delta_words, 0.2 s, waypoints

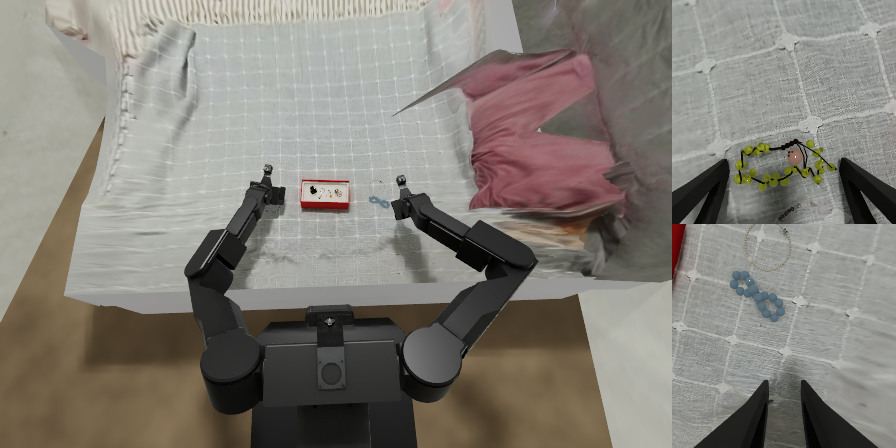R 241 1134 522, -10 94 33, 96 0 30, 25. L -233 1219 633, 11 83 54, 98 0 -20, 84. Camera 1235, 1 93 38, 100 -1 0

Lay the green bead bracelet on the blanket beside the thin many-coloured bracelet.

R right 0 tipaway 0 open 1 L left 1 up 44 near 11 tipaway 1 cw 1 open 1
